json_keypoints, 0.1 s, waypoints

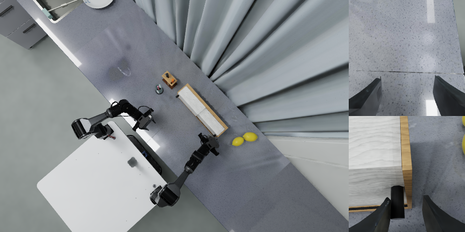R 531 -241 77, 77 -1 -64, -1 -100 0, 29. L 283 87 115, 10 -69 -71, -99 -12 -2, 55. Camera 358 -55 1299, 6 7 -100, 75 -66 0
{"right": {"points": [438.2, -240.0, 153.3, 531.1, -216.3, 77.0, 530.5, -265.8, 77.0]}, "left": {"points": [270.9, 170.9, 200.0, 245.9, 82.9, 113.7, 320.6, 92.1, 115.4]}}

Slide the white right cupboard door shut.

{"right": {"points": [415.3, -235.5, 164.6, 507.4, -211.1, 87.4, 506.8, -261.6, 87.2]}, "left": {"points": [270.3, 169.0, 200.7, 244.9, 82.0, 113.6, 319.8, 91.0, 115.4]}}
